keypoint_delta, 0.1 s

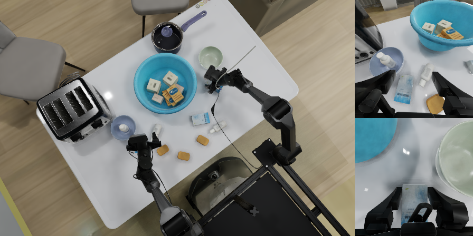R 176 1237 407, -35 91 21, 53 1 85, 55. L -165 1139 99, -12 72 69, 99 5 12, 80. Camera 1258, 0 99 16, 100 0 0

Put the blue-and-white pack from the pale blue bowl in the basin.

R500500500502500504498500496 L486529476527497494517511504
